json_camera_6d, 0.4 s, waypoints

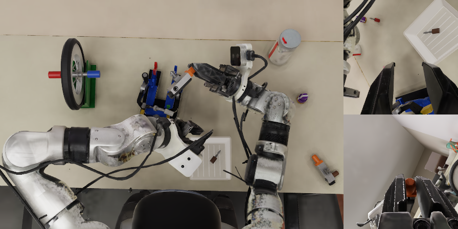R 45 -91 751, -84 -35 -41, -38 -16 91, 12. L 49 48 798, 63 5 77, -56 73 40, 28. Camera 938, 0 -25 -97
{"right": {"position": [0.045, -0.091, 0.751], "rotation": [0.386, -0.922, 0.005, -0.383, -0.156, 0.911], "gripper": 0.012}, "left": {"position": [0.049, 0.048, 0.798], "rotation": [0.541, 0.684, -0.489, -0.555, 0.727, 0.403], "gripper": 0.028}}

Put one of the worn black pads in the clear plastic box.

{"right": {"position": [0.044, -0.090, 0.751], "rotation": [0.386, -0.923, 0.005, -0.383, -0.155, 0.910], "gripper": 0.000}, "left": {"position": [-0.016, 0.011, 0.736], "rotation": [0.364, 0.911, -0.195, -0.540, 0.377, 0.752], "gripper": 0.030}}
